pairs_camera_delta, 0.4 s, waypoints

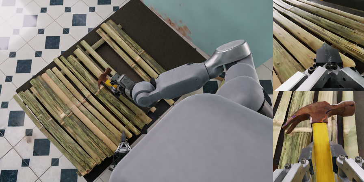R -123 -29 1106, -52 -14 84, 58 -78 23, 25. L -65 202 1076, -8 -85 52, 100 -8 3, 1. Camera 1127, 0 -28 -96

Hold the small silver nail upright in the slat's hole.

R: position x=-2 y=+4 z=+16 rotation rx=+0.1 ry=-0.3 rz=+0.1 grip=-25 | L: position x=+0 y=+0 z=+0 rotation rx=+0.1 ry=+0.0 rz=+0.0 grip=-1
